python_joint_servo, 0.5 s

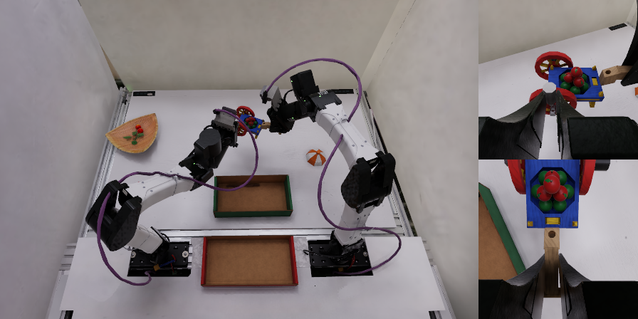R joints 19 104 102 -52 -33 -36, 388 -85 197, 27 67 -69, 92 -38 -2, 14. L joints -42 83 50 32 -19 0, 381 43 231, 92 -38 -3, -38 -92 -2, 13. Camera -181 18 937, 51 1 -86, 0 -100 -1
right.servo_j([0.336, 1.821, 1.774, -0.912, -0.580, -0.635])
right.gripper.move(0.014)
left.servo_j([-0.734, 1.453, 0.866, 0.556, -0.332, 0.006])
left.gripper.move(0.013)

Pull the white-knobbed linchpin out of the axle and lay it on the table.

right.servo_j([0.332, 1.824, 1.765, -0.909, -0.579, -0.643])
right.gripper.move(0.000)
left.servo_j([-0.733, 1.449, 0.871, 0.576, -0.324, 0.004])
left.gripper.move(0.000)
